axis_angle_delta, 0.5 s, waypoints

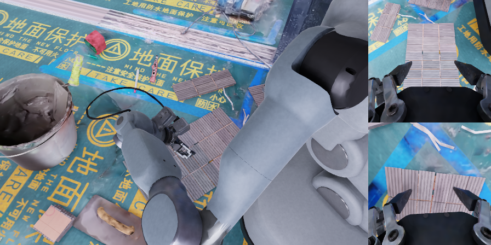R 284 -177 39, 1 9 -100, 99 -15 0, 101. L 280 279 169, 0 -57 -82, -100 0 0, 101. Camera -135 568 1054, 46 -31 -83, -56 -83 0

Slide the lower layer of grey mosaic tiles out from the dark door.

right position: -1.8 -10.5 -0.2; rotation: -0.22 0.03 -0.97 5.1
left position: 0.0 -0.1 0.0; rotation: -0.18 -0.21 0.96 0.1
